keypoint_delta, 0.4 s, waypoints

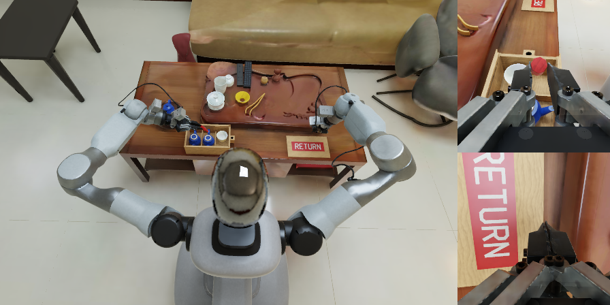R 441 1110 704, -17 97 18, 3 -18 98, 0. L -122 991 655, 88 48 4, 5 0 -100, 14. Camera 1176, 1 88 47, 100 -1 0

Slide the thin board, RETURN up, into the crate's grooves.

R494540528501502482501505483 L500500500500501506500501493
